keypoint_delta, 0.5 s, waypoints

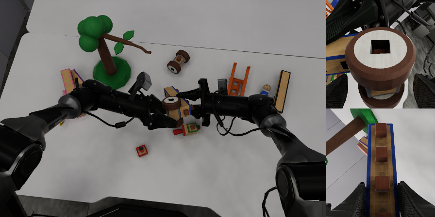R 58 731 295, -87 41 28, 14 73 -67, 31. L 19 699 236, 92 35 -15, 13 -66 -74, 69. Camera 870, 0 94 35, 100 0 0

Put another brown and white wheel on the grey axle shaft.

R526476505522506529501480537 L463487506500508500491513506
